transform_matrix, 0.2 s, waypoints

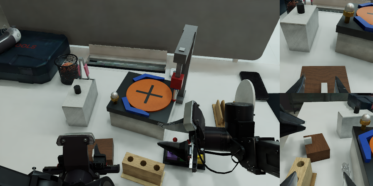R 306 -67 136, 3 98 -20, 100 -3 1, 49. L 245 122 110, 93 21 -31, 23 -97 1, 35. Camera -26 -71 606, 70 15 -70, 20 -98 0
right matrix: 0.000 1.000 0.027 0.306 0.199 -0.026 0.980 -0.067 0.980 0.005 -0.198 0.136; gripper: 0.049
left matrix: 0.299 0.227 0.927 0.245 0.079 -0.974 0.212 0.122 0.951 0.010 -0.309 0.110; gripper: 0.035

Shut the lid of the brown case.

right matrix: 0.000 1.000 0.027 0.306 0.199 -0.026 0.980 -0.067 0.980 0.005 -0.199 0.136; gripper: 0.050
left matrix: 0.431 0.077 0.899 0.243 -0.025 -0.995 0.097 0.142 0.902 -0.065 -0.427 0.136; gripper: 0.044
